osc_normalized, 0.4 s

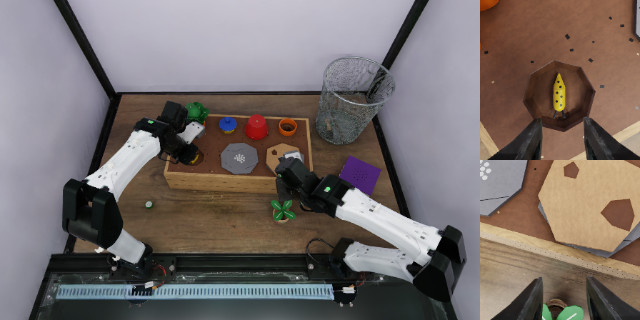R 222 -137 168, 61 16 -78, 23 -97 -1, 31. L 329 169 156, 30 -21 -93, -56 -83 0, 30. Camera -177 4 938, 53 0 -85, -1 -100 0

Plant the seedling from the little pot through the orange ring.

[-0.291, 0.027, -0.043, 0.004, -0.016, -0.028, 0.36, 0.000, 0.000, 0.000, 0.000, 0.000, 0.000, 0.35]
